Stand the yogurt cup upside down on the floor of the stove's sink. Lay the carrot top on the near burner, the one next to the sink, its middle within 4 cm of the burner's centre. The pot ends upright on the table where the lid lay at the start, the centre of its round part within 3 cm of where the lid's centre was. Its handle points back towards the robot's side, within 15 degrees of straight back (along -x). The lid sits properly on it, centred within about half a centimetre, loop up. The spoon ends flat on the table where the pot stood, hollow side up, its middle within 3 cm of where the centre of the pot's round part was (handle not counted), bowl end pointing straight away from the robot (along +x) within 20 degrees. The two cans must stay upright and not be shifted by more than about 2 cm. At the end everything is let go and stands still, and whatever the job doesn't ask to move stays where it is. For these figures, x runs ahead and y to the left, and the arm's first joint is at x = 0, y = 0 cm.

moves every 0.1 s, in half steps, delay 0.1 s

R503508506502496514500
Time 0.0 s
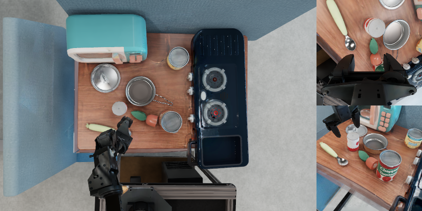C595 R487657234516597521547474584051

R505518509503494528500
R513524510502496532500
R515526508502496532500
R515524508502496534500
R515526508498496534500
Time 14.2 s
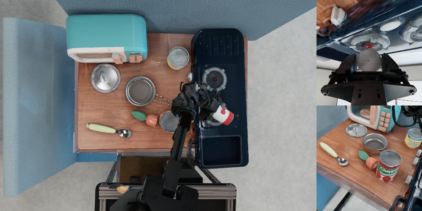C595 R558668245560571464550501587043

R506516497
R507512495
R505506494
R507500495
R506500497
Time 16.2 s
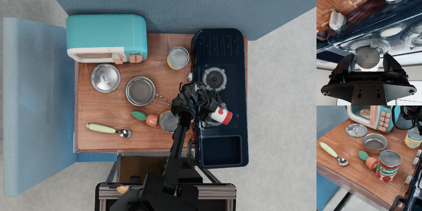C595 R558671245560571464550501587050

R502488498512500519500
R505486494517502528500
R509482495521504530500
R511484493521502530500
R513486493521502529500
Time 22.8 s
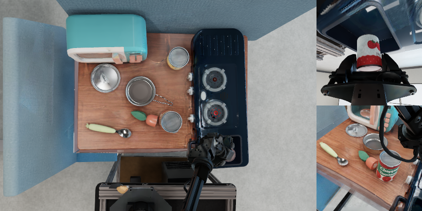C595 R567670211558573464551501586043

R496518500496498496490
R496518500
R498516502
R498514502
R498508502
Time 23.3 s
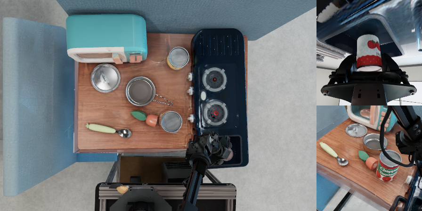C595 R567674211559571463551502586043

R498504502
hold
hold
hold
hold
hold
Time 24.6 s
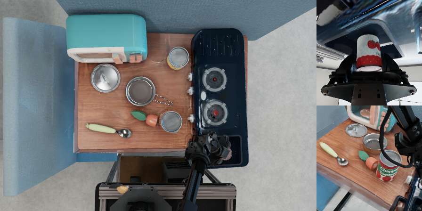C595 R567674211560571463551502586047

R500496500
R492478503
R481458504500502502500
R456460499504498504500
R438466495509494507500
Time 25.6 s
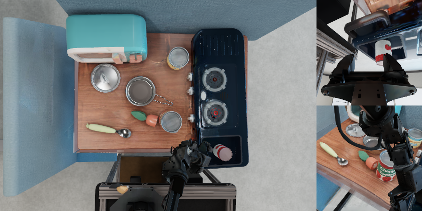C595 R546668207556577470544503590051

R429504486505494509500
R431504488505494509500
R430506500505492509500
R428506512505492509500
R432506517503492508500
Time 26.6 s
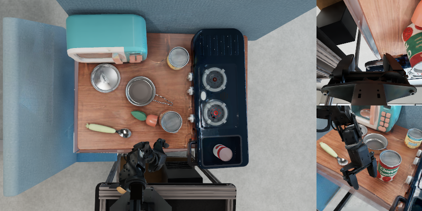C595 R516672212547586482532502595051

R456506537501494508500
R464504530501496506500
R478502520
R482502514500498504500
R482500516
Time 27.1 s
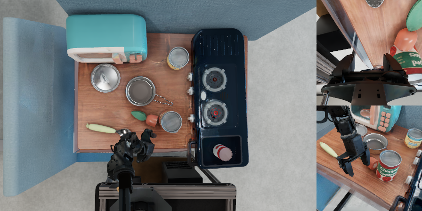C595 R507674219544589485528502596051

R482500516502498504500
R482500516
R484500514
R484502514502500504500
R487500513
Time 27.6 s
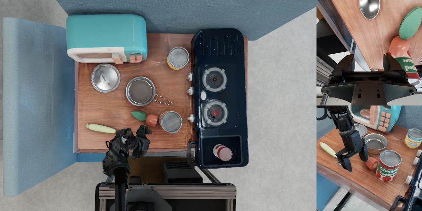C595 R504674222542590487527502596051

R487500511500500504500
R491498509
R495498506
R498498504
hold
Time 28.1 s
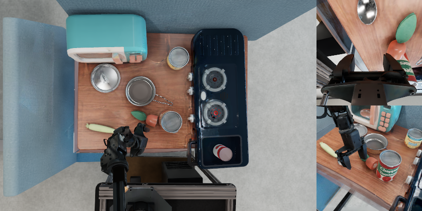C595 R502674223541590487527502596051

hold
R496498504
R496498502
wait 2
R507494523
R517488544500500500500
R524506559
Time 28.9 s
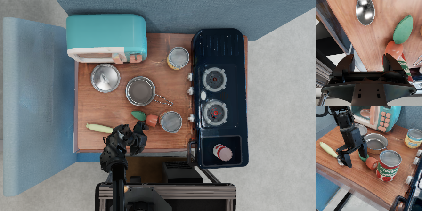C595 R502674226541590487525503597051

R524522555502502500500
R523528547
R518522536502500500500
R518522520
R517522508502502498500
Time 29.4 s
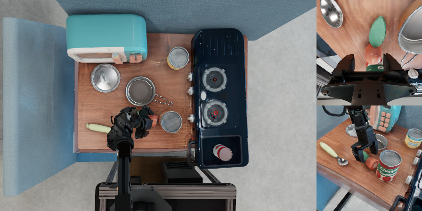C595 R506678236540590487526502596051

R516520502
R514518502
R512516499
R512514497
R511514495
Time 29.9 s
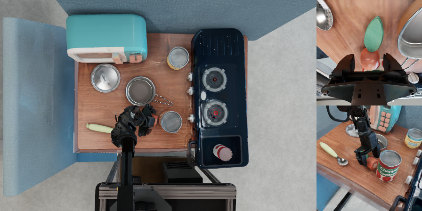C595 R508682237541590488526502597051

R511514495
R509510493
R507506495
R506502497
R506502497
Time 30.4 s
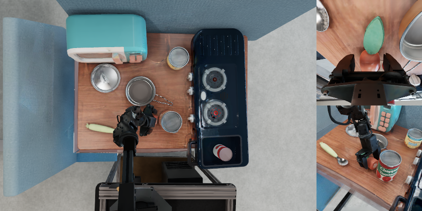C595 R509684237541590488526501597051

R506502499
R506500499
R504502496
R504502496
R506500499
R506500499
R504502498
R504502498
R504502498
R504500498
R506500499498502500460
R504502498498502500460
R504502498500502500462
R504502498500502500464
R504502498500502500464
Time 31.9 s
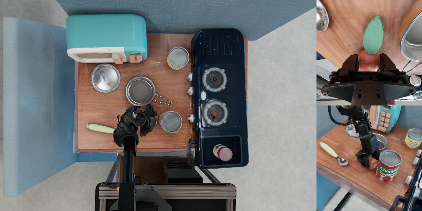C595 R509684237541590488526501596037

R504500498500502500464
R506500499
R504500500
R502476502
R502452504
R502420504502510500490
R501394508506516501490
R503382510506516501490
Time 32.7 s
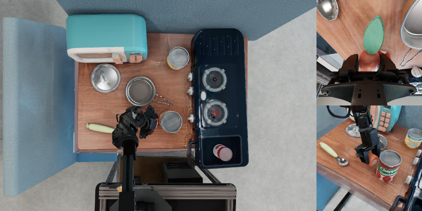C595 R509672235541589482532505595037

R505380511508518501490
R533426512508516501490
R563474513506510501490
R572498508502510498490
R574506506502512498490
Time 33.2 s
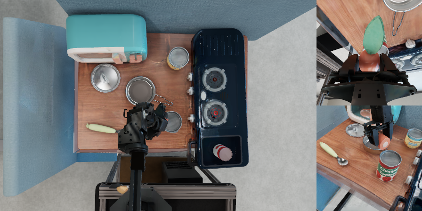C595 R516657237538590480542502591037

R576510506502512500490
R580512505502514500490
R582512503502514498490
R582510503500512498490
R580510503500512498490
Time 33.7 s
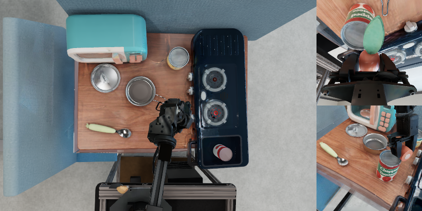C595 R535661238535590476551502586037

R582512503500514500490
R582514501500514502490
R579514499500516502490
R577514499500516500490
R570512502500512500490
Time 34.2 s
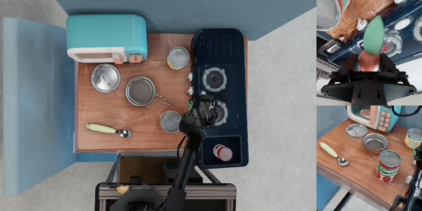C595 R551664239533590473559502581036

R560512501500510500490
R546508499500510500490
R530514497500506500490
R520518498
R516520500502502498490
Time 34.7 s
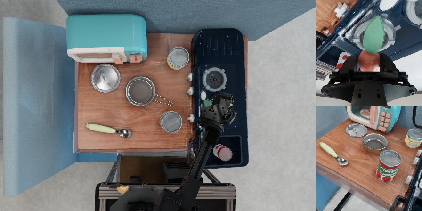C595 R562667240531590470564503576036

R516516502
R514512500
R510512499
R508512497
R506512497
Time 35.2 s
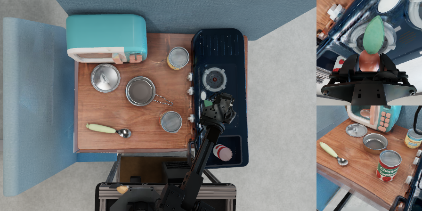C595 R564671240531591471564502577036

R504508496
R504504498
R504504496
R505504494
R505504494
R506502497
R506502497
R504504496
R505504494
R505504494
R505504494
R504504496
R506502497
R505504494
R505502494498504498516
R505500494498504498516
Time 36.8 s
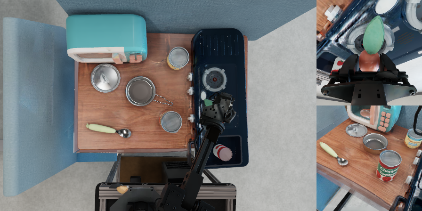C595 R564671240532591472564501577037

R505500494498502500514
R504498496
R504476498502498500500
R504454500502496500500
R498448504504480502500
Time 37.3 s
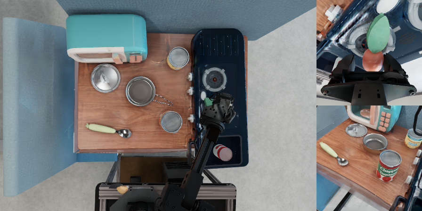C595 R564671240531590471564503577051

R493446509510468503500
R479454510508464505500
R467464510505462507500
R460472514505462507500
R454478517506462505500
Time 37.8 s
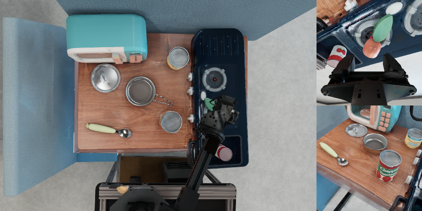C595 R560661241534592483539503592051

R450488517506462505500
R450492515503460506500
R450496515503460508500
R450500515503460506500
R450502515501462506500
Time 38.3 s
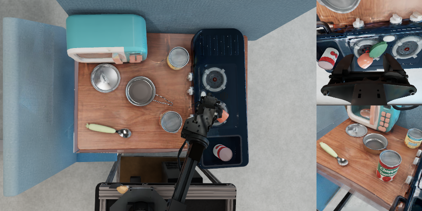C595 R547660246532595498502502600051

R450502515501462506500
R450500515501460506500
R450500515501460506500
R450500515501460508500
R450502515499462508500
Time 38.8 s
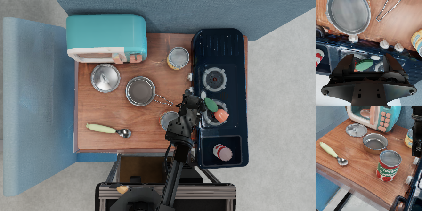C595 R537661249526596506470502595051

R452504513499462506500
R450504515499460506500
R450504515497462506500
R452504517497462506500
R450504517495460506500
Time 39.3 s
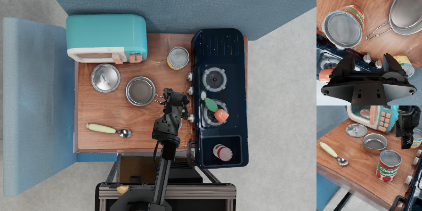C595 R525662252518598511439502579051

R450504513495462506500
R450504517497462506500
R450506515495460506500
R452504515495462506500
R450506515493462505500
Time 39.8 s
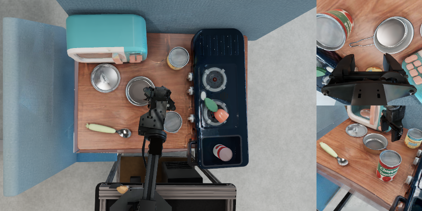C595 R514663256510599512415502553051

R450504517493460505500
R450506517496460504500
R452506517496462504500
R450506515494462503500
R450506517494460501500
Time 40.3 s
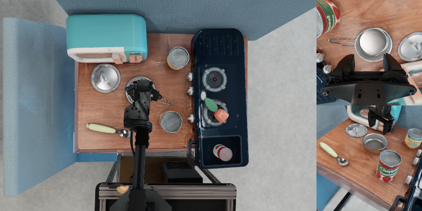C595 R502665259503600509402502521051

R452508517494460501500
R452510515494460501500
R452510515494462501500
R469506509496478502500
R475508509498478500500
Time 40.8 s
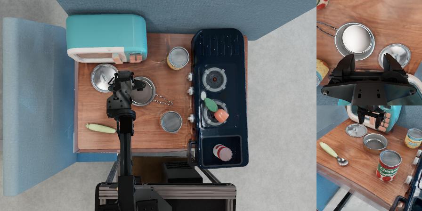C595 R491667263501600503401502487051

R477510509496474500500
R477510509496476498500
R483514506498480498500
R489516505500484500500
R495514508500486500500
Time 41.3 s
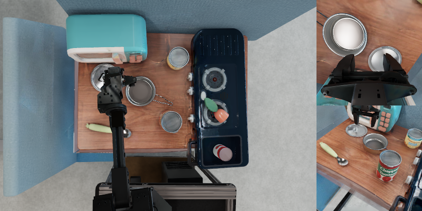C595 R487670264501600501405501470051

R495512508500488500500
R495512508500488500500
R495512508502486500500
R497508506502492500500
R498502504
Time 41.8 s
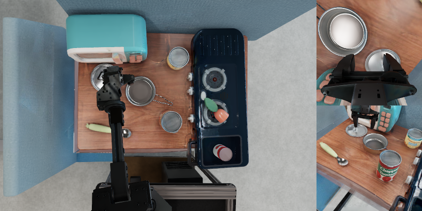C595 R486673265501600499408501460051

R500498504
hold
R500498504
hold
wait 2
R481512510498500498479
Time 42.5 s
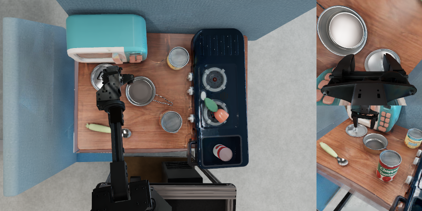C595 R486673265501600500408501460051

R462524518496502498479
R453534521496502500487
R458534517
R468528517
R474520513
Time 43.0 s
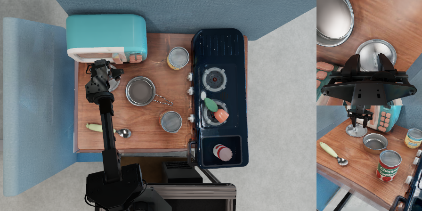C595 R476679271502600499409501459031

R481520510
R487518507
R491518505500502500500
R493514505
R496508504
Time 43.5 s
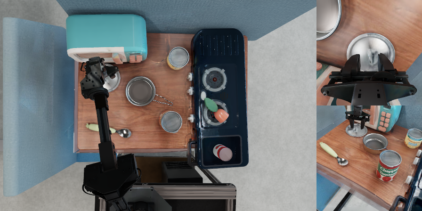C595 R473684273502600499409501459031

R496510502
R500512502502502500500
R498514502
R498510500
R500506498
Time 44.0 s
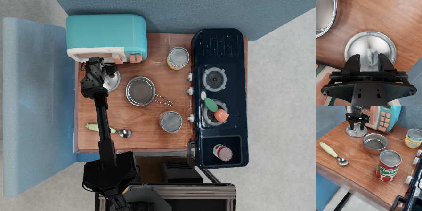C595 R473686273502600500409501459031

hold
hold
hold
hold
R500500500502502500469
R500500500500502500469
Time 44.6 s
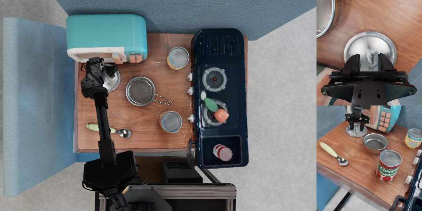C595 R473686274501600500409501459024

R502498500500500500483
hold
hold
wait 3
R504474496498498500498
R511448495498496500498
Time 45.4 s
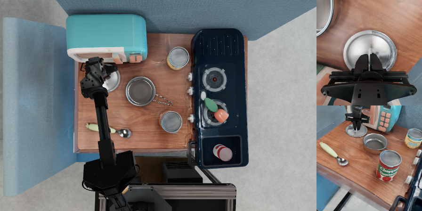C595 R472686274501600501408501460002

R515440470500480502498
R518436450504466504498
R525456436502466502498
R531472435502470502498
R528484445502476502498
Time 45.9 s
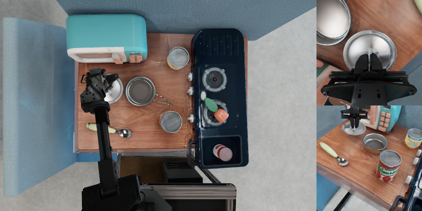C595 R476676263501600499420500440002

R546484465502476502498
R563484481500472502498
R560488489500480502498
R555492508500484502498
R550494520500480502498
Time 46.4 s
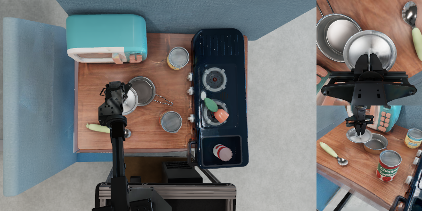C595 R488674256501600498437499423002

R546496523500482502498
R540498521500488502498
R523502511
R515506510502498502498
R515510510502496502498
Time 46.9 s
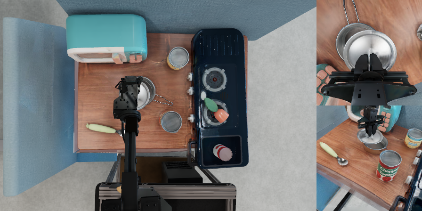C595 R496673260501600498447499415002

R515512510
R515510512
R513510511502498500498
R511508511
R511508509
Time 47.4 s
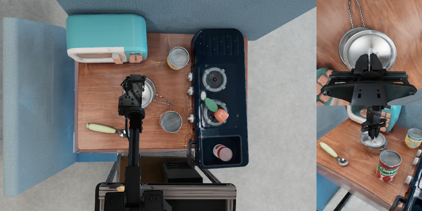C595 R499676261501600497449498414002

R511506509504498500498
R509502507
R503500506
R502498504
R502500504
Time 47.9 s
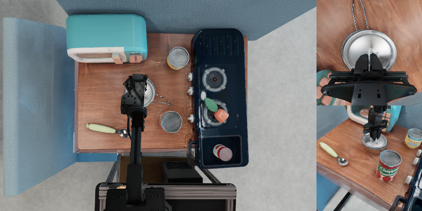C595 R500677261501600498449499414002

R504498504
R502500504
R502498504
R502498504
hold
R504500504
R504500504
hold
hold
R502498504
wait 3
R504504502
R508508503
R506512503
R504514502
R500510500
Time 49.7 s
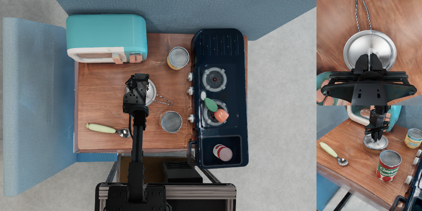C595 R502679262501600499449500414002

R500506500
R500506500
R498506498
R500504498
R500504498
R498504498
R500504498
R500504498
R500504498
R500504498
R500504498
R500504498
R500504498498500502536
R498502498498500502536
R500500498498500500527
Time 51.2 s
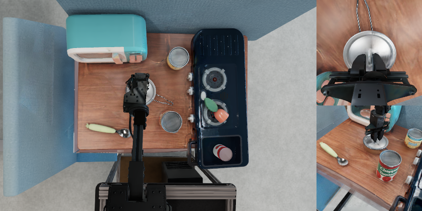C595 R502679263500600499450499414030

R500498498498500500508
R500482496
R501468492
R517472478500494500500
R526476469502488500500
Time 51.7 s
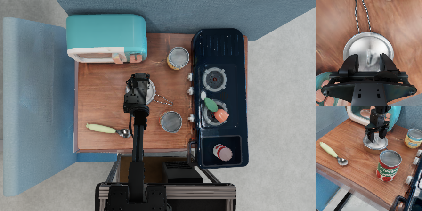C595 R502676262500600499452499412037

R530486463502490500500
R523492470502494500500
R517494476500496500500
R514498479500494500500
R510500481
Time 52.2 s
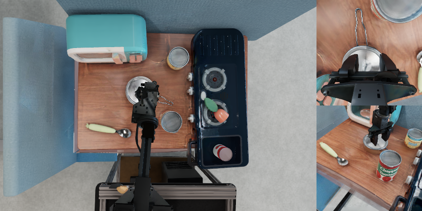C595 R508674256500600500457500410037

R510500483500496500500
R510500485
R510500485500496500500
R508500485
R503498488
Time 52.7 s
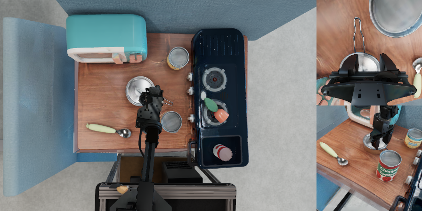C595 R510675253500600500461500408037

R501498492
R498498496
R498498496
R498498496
R498498496
R498498496
R498498496
R500500496
hold
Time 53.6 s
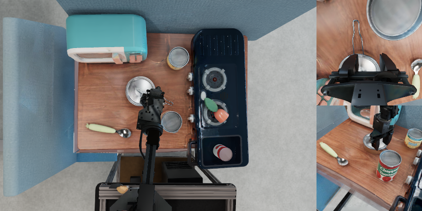C595 R511675252500600500461500408037

hold
hold
R513508508498498502500
R528516515
R532526518
R525532515
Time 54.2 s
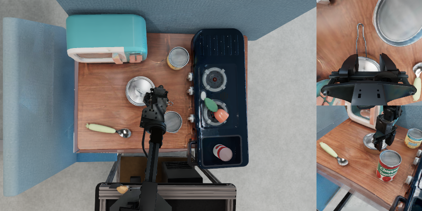C595 R514676254500600500462500407037

R517530514
R513522511502500500500
R507520507
R502518500
R500520496
